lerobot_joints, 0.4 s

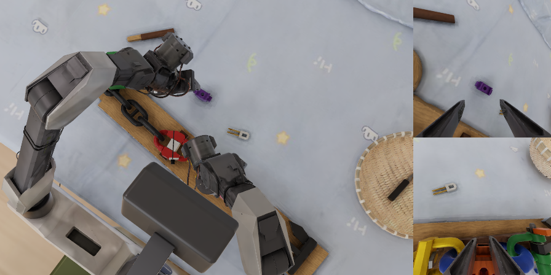R joints 57 132 -104 57 -36 64, 281 -42 75, 22 -25 -94, -13 -97 22, 20. L joints -15 108 -72 13 -6 -52, 408 195 96, 31 -28 -91, 54 -74 41, 55. Camera 167 -38 1190, 15 11 -98, 58 -82 0
{"right_j1.pos": 56.6, "right_j2.pos": 131.7, "right_j3.pos": -103.9, "right_j4.pos": 57.0, "right_j5.pos": -35.7, "right_j6.pos": 63.9, "right_grip.pos": 21, "left_j1.pos": -15.4, "left_j2.pos": 108.4, "left_j3.pos": -71.7, "left_j4.pos": 12.7, "left_j5.pos": -6.3, "left_j6.pos": -52.4, "left_grip.pos": 59}

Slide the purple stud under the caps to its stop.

{"right_j1.pos": 56.6, "right_j2.pos": 131.7, "right_j3.pos": -103.9, "right_j4.pos": 57.0, "right_j5.pos": -35.7, "right_j6.pos": 63.9, "right_grip.pos": 0, "left_j1.pos": -5.5, "left_j2.pos": 115.7, "left_j3.pos": -88.3, "left_j4.pos": 31.9, "left_j5.pos": -25.0, "left_j6.pos": -68.9, "left_grip.pos": 50}
